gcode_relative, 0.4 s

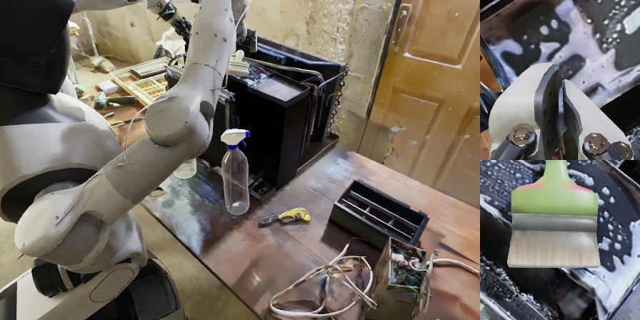R 533 147 454, 42 64 -65, 87 -50 7, 112. L 474 363 415, 63 -11 -77, -18 -98 0, 0. Camera 134 -717 786, 33 70 -63, 90 -43 0

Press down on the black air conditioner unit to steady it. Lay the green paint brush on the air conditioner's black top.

M2
